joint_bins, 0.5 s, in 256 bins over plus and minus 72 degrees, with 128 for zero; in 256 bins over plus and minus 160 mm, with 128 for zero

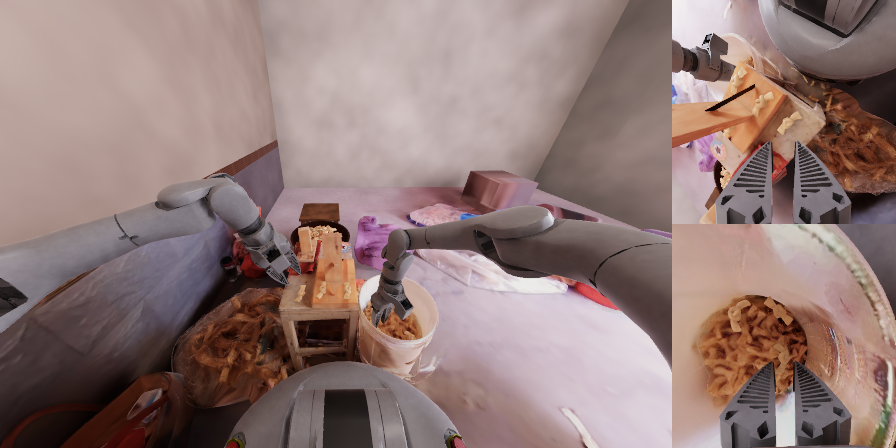R joints 32 -25 -120 -63 -67 55 8, 502 -156 269, 0 6 -100, -50 87 6, 33. L joints -6 70 54 -124 11 -3 -78, 493 160 538, 26 -24 -93, -55 76 -35, 39. Base. Camera 36 22 999, 86 -1 -51, -1 -100 0

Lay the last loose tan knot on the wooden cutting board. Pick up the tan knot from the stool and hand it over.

128 128 128 128 128 128 128 74 70 103 192 166 119 74 128 81 128 128 128
